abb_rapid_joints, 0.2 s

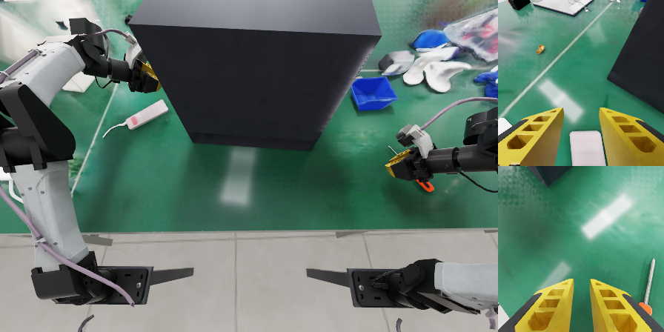R joints -26 93 55 -45 -32 -65, 300 -396 70, 32 44 -84, 68 -72 -12, 17. L joints 7 146 134 -49 47 53, 593 308 111, 42 -67 -61, -85 -53 0, 41. Camera 53 -1 563, 44 1 -90, 1 -100 -1
T_ROB_R: MoveAbsJ [-25.6,93.2,55.0,-45.3,-32.1,-64.9], vmax, fine, tool0;
T_ROB_R: g_MoveTo 17.1;
T_ROB_L: MoveAbsJ [7.3,146.1,133.8,-49.0,46.8,53.1], vmax, fine, tool0;
T_ROB_L: g_MoveTo 40.6;

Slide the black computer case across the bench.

T_ROB_R: MoveAbsJ [-24.5,92.2,53.8,-42.7,-37.3,-65.1], vmax, fine, tool0;
T_ROB_R: g_MoveTo 16.0;
T_ROB_L: MoveAbsJ [7.8,148.7,134.2,-46.6,51.8,51.4], vmax, fine, tool0;
T_ROB_L: g_MoveTo 29.5;
